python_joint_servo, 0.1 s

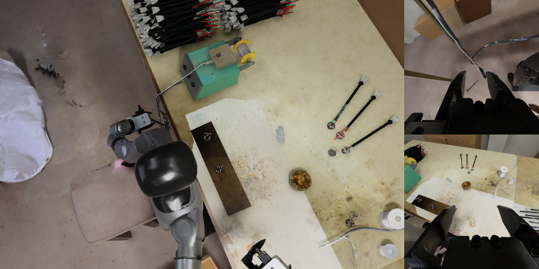R joints 66 -79 -127 -13 76 84 57, 169 -274 259, 74 31 -59, 37 -93 -2, 81. L joints 24 12 72 56 20 -60 -50, -3 352 -161, 75 20 -63, -4 -94 -34, 36. Camera 14 -166 1153, 11 27 -96, 93 -38 0
right.servo_j([1.152, -1.377, -2.224, -0.232, 1.323, 1.472, 1.001])
right.gripper.move(0.081)
left.servo_j([0.412, 0.203, 1.264, 0.973, 0.353, -1.044, -0.876])
left.gripper.move(0.036)

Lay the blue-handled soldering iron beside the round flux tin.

left.servo_j([0.404, 0.194, 1.263, 0.932, 0.352, -1.007, -0.881])
